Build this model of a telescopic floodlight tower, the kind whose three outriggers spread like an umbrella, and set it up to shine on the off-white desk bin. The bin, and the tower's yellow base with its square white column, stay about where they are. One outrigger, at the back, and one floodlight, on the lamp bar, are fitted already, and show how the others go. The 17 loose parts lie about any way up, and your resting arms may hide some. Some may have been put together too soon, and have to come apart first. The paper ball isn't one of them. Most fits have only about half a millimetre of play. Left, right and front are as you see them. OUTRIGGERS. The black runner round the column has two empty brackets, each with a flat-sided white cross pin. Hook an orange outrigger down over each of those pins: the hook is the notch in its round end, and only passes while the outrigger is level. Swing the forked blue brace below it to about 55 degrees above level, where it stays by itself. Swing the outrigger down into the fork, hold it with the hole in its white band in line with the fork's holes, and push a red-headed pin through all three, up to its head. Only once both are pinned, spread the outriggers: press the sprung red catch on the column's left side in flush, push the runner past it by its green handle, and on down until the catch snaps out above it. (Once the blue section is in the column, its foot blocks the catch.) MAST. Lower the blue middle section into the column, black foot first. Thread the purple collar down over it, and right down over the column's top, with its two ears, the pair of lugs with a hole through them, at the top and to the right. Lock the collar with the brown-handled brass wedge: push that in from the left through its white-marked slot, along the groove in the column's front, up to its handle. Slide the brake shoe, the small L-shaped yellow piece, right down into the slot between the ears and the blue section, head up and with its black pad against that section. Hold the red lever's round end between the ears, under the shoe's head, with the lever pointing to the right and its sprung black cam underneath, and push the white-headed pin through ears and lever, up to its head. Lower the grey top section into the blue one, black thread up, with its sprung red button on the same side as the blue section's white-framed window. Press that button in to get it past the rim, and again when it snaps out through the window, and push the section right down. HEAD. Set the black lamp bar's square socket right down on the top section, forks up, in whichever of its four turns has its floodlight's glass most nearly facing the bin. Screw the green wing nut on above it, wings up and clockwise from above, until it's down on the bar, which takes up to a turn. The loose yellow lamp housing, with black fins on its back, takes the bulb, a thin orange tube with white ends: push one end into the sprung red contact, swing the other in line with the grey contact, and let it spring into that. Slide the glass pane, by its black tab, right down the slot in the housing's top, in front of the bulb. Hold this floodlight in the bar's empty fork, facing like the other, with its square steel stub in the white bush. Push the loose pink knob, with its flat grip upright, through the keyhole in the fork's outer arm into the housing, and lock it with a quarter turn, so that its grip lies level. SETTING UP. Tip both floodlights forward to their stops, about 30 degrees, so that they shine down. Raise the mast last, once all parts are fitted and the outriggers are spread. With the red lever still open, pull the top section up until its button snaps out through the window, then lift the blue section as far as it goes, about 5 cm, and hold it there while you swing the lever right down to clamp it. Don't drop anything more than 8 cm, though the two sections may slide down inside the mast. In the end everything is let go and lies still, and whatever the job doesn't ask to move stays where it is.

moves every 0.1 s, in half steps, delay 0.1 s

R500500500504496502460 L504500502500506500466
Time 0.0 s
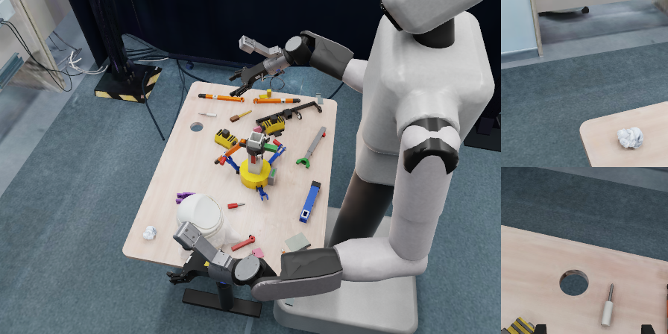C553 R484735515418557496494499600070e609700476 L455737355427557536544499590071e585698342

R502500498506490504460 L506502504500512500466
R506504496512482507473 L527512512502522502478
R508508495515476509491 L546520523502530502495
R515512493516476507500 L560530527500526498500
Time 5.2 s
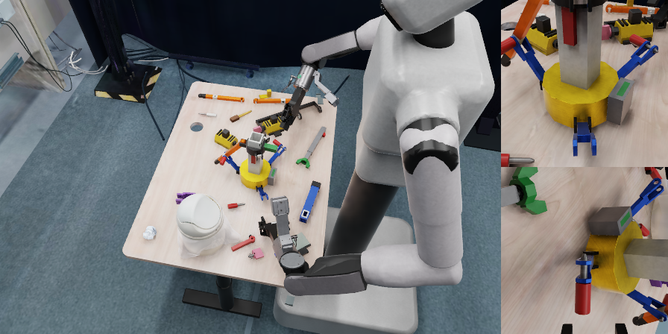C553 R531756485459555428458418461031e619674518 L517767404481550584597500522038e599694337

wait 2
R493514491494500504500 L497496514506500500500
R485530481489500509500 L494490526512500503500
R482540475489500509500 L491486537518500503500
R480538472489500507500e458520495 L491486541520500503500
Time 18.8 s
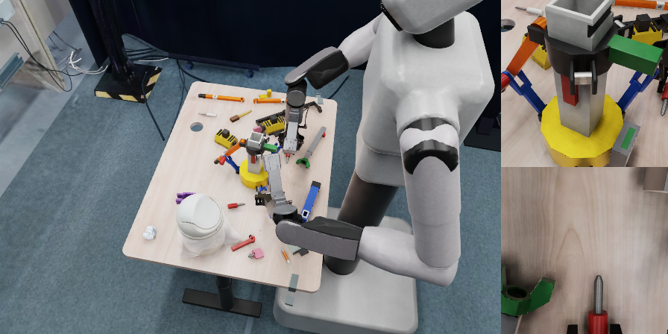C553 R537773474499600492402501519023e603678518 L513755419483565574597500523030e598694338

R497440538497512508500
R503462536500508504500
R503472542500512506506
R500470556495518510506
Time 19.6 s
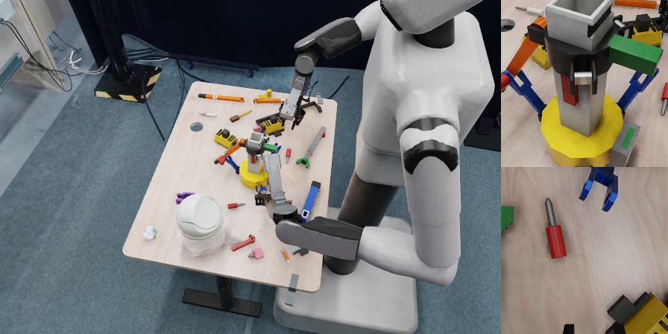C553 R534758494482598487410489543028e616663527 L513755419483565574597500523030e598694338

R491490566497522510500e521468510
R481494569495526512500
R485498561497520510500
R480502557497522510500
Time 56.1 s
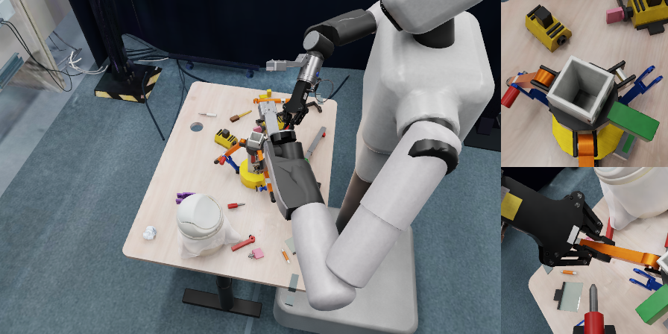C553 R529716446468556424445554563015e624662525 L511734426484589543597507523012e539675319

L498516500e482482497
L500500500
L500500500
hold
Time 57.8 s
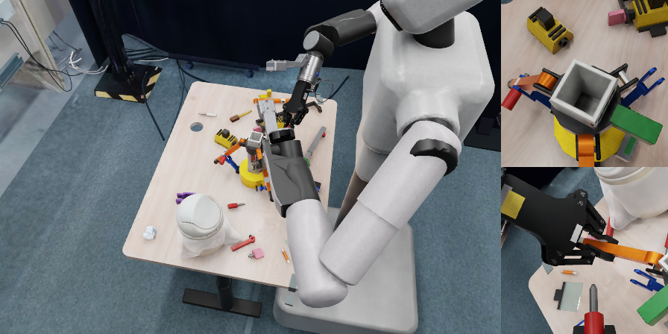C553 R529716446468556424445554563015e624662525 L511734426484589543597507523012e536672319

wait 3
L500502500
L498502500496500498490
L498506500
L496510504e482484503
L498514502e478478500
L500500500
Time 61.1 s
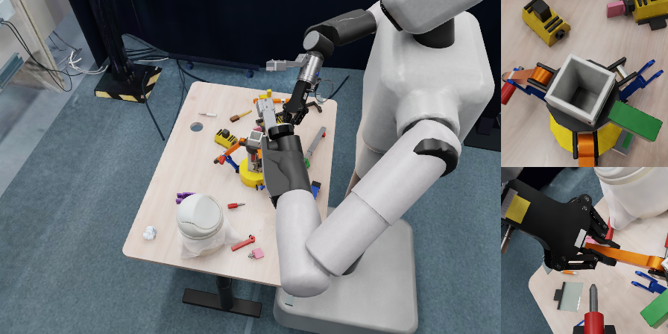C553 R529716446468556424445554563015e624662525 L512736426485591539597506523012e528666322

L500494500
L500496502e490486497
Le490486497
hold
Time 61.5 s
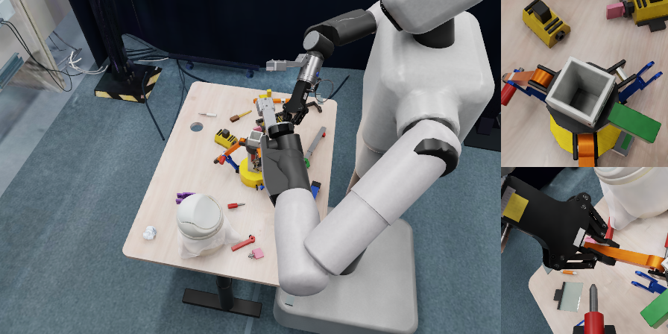C553 R529716446468556424445554563015e624662525 L512735427485591539597506523012e527665322

hold
hold
L500500498498498500490
L500498498496496500490
L500500500496498500490e483488511
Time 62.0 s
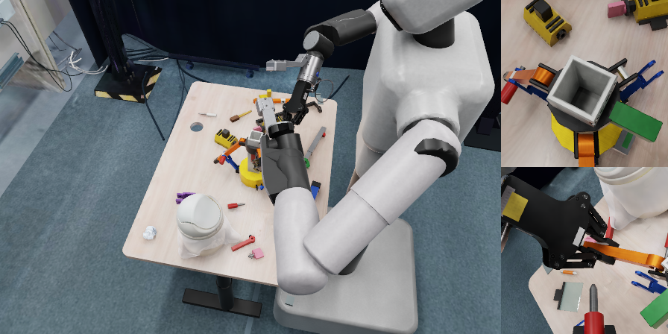C553 R529716446468556424445554563015e624662525 L512735426485592537597506525012e526664323

L500504500496498500490e477478512
L496508500
L496510502
L498514500
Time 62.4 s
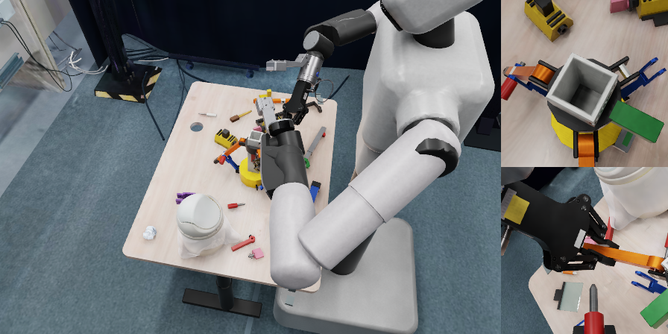C553 R529716446468556424445554563015e624662525 L512736427485592536597506525012e524662324

L498514500e483480507
L500514500e481476509
L498512500
L498508500
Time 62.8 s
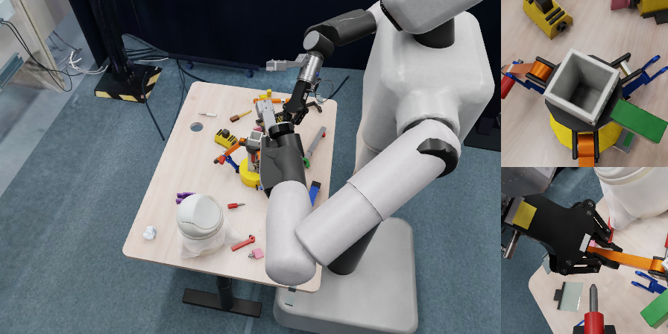C553 R529716446468556424445554563015e624662525 L512738427485592536597506525012e522660325

L500500500
L500500500
hold
hold
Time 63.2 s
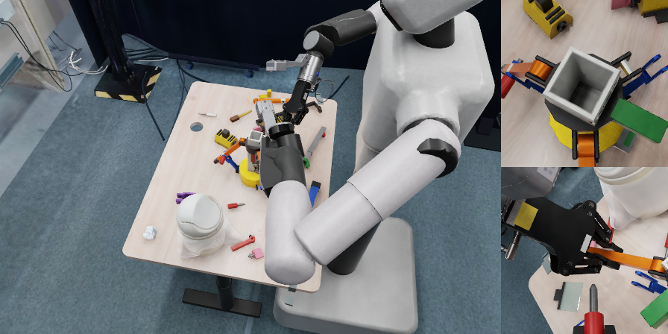C553 R529716446468556424445554563015e624662525 L512738427484592536596506525012e522660325

L500502500496500500490
L498506498492500497490
L500500500500500500490
L500500500500500500490
hold
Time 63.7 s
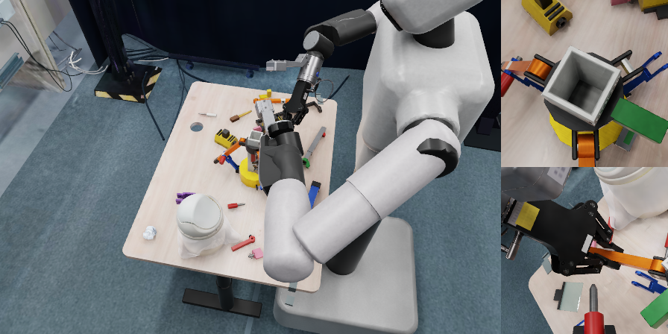C553 R529716446468556424445554563015e624662525 L512738426485593534597506525012e521660326

hold
hold
hold
L500498500
L500494500
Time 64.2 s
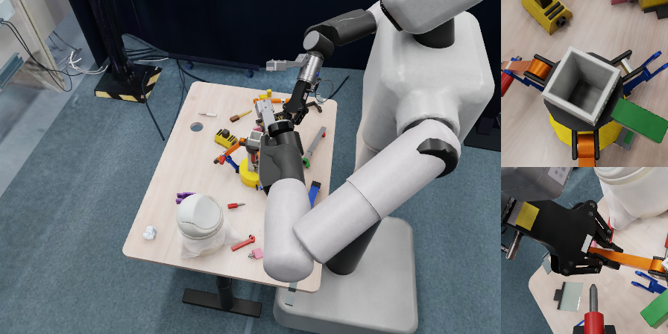C553 R529716446468556424445554563015e624662525 L512738426485593533597506525012e521660326

L500494500
Le492488501
Le492488501
hold
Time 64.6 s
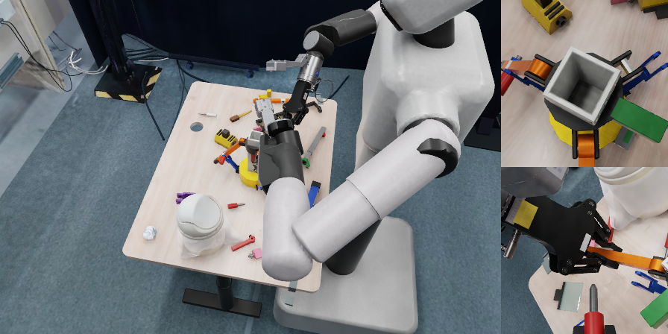C553 R529716446468556424445554563015e624662525 L512738426486593533597506525012e520659327

hold
hold
L500498500498500500490
L500496500494498498490
L500498500492500495490
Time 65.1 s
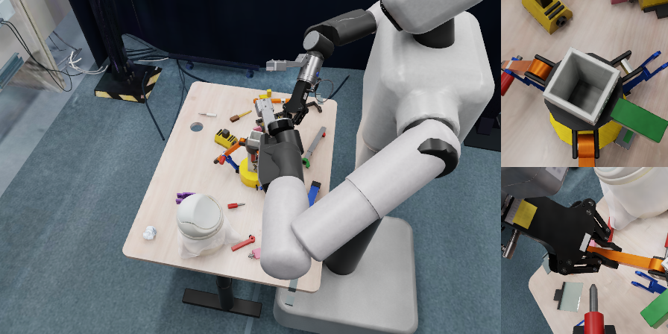C553 R529716446468556424445554563015e624662525 L512737426486594531596506526012e520658327

L500500500500500500490
L500500500500500500490
hold
hold
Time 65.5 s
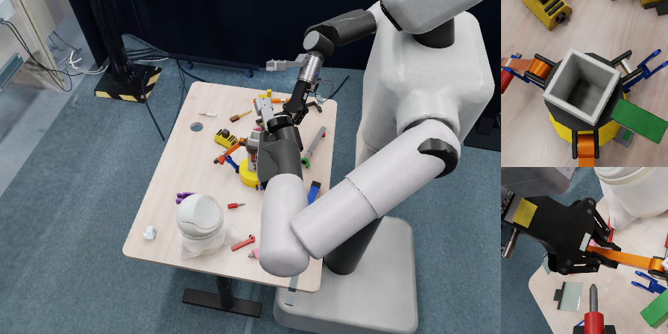C553 R529716446468556424445554563015e624662525 L512737426486594530597506525012e519659328

hold
hold
L500502500498500498490
L500504500496498496490
L500508502
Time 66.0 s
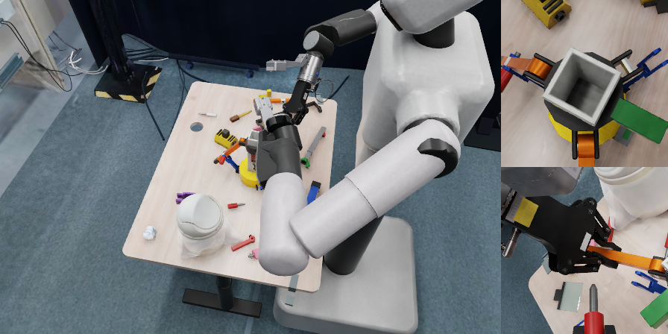C553 R529716446468556424445554563015e624662525 L512737426487595529597505526012e519658329

L500510502e481474513
L500508500e483474509
L500500500
L500500500
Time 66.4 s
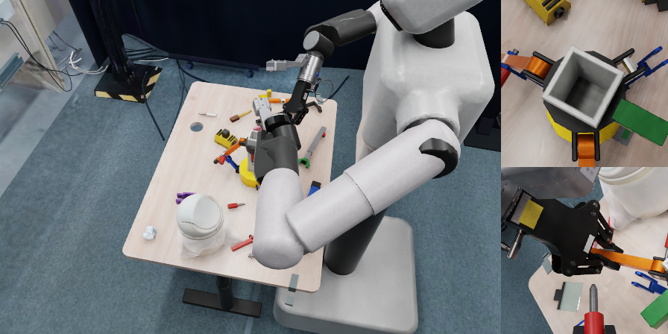C553 R529716446468556424445554563015e624662525 L512738427488595528596504526012e517656331

hold
hold
R502504500496506498490 L500508502512500503490
R504508500490510497490 L500514504524500506490
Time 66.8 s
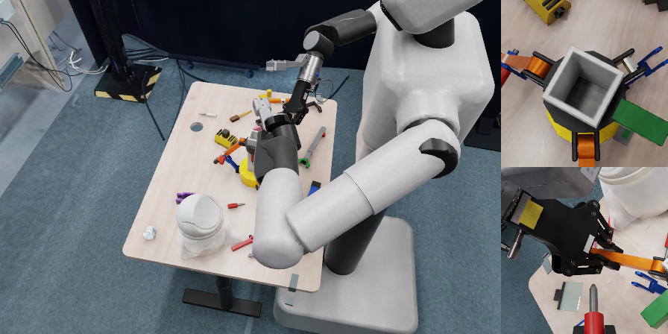C553 R530716446467556424446555564015e626662524 L512739427487594531596505526012e518656328

R506520496482516497490 L504520502532498506490
R508530497476522494490 L504520500533498508490
R517548491475524492490 L504520500535500509490
R523562488473526492490 L504520502535500509490
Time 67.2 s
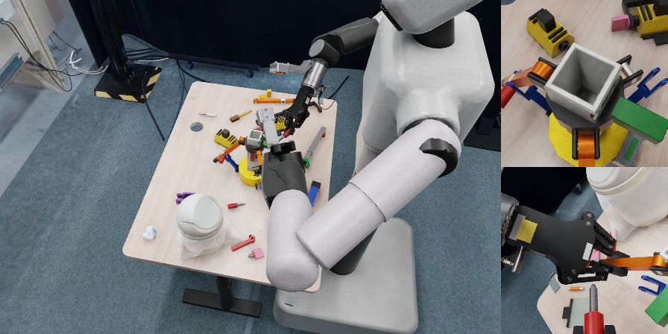C553 R530721445458545421455565561015e631665519 L511742428481582553596505527012e524657320

R525570484475524492490 L502520504532498506490
R523574482477522492490 L502518504530498506490
R517554485482516495490 L502514502522500504490
R515554485482516495490 L502514502522500504490
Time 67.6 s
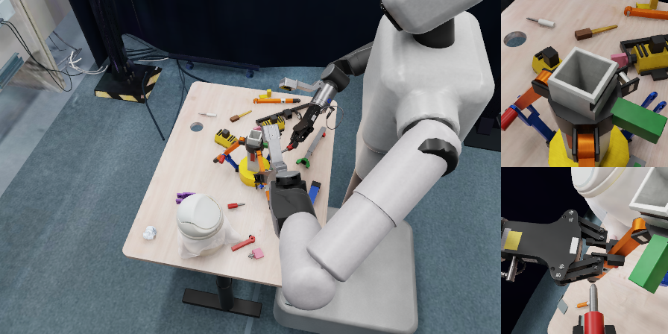C553 R535734442448534422467576556015e637671510 L511745430477568569596504528012e529659315

R511562483480518497490 L502514506526500506490
R511558481482516495490 L502512504522500504490
R506556478482518495490e506540440 L500514506522500506490
R500560476478520496490e501546430 L499514510527500508490e526538506
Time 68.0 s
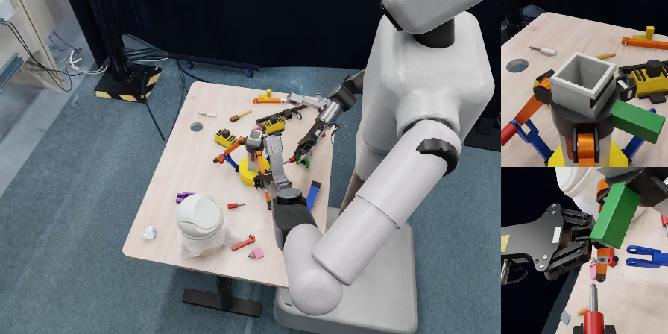C553 R536745440439526425475584549015e639677500 L511747431474554580596503528012e532663315

R502550478482516497490 L502512506522498504490e522532504
R492544475484516495490 L501512508522498504490
R484540473480518497490 L499512510526500506490
R488532473482516497490 L499510508522500506490
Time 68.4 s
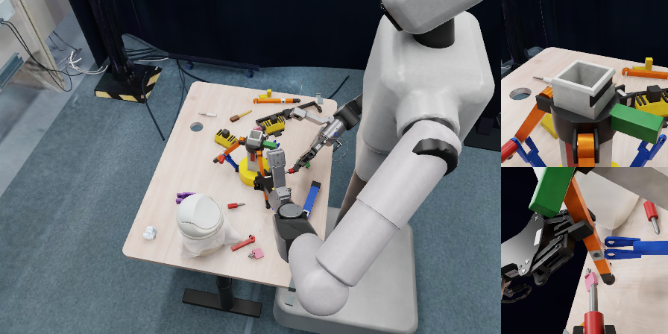C553 R536753436432519429482589541015e638684491 L510748433472540588596503529012e535668316

R484522477486514497490 L502506502510500503490
R480514478488512497490 L502504500
R480512478488510499490
R483508483490508499490
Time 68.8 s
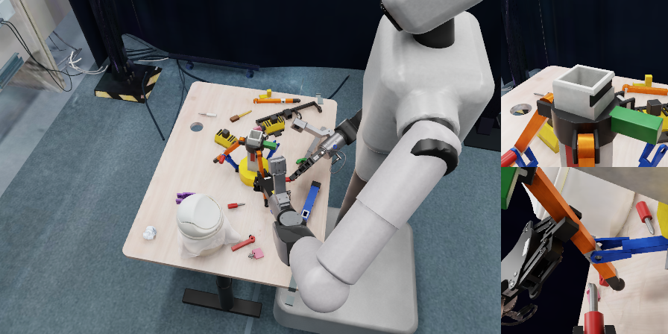C553 R532758431425513435488594533015e635689483 L510749434471533590596502529012e536672319

R489506489494504500490
R488502493
R486502495
R484500493498502500490
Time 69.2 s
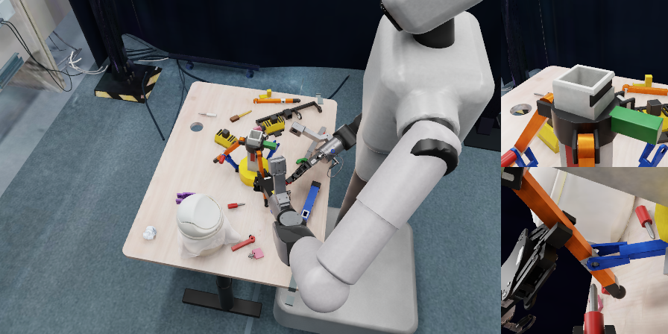C553 R530759430424512436489594531015e633690480 L510749434471533590596502529012e536672319

R487500491
R487500491
R492502493
R496502496
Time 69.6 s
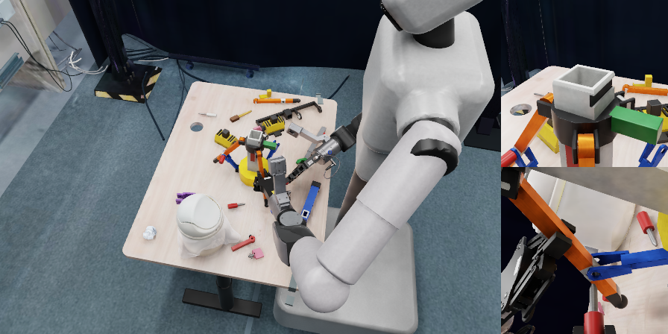C553 R527759429423511437489595530015e632691479 L510749434471532590596502529012e536672319

hold
hold
hold
hold
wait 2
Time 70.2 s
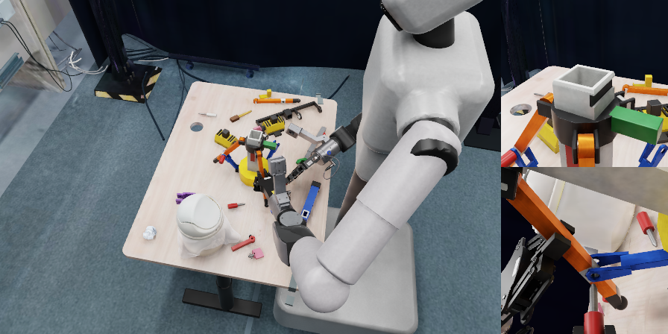C553 R527759428423511437489595530015e631692479 L510749434471532590596502529012e536672319

hold
R494498502
R490498503500496500490
R490496503
R492498503
R492500501
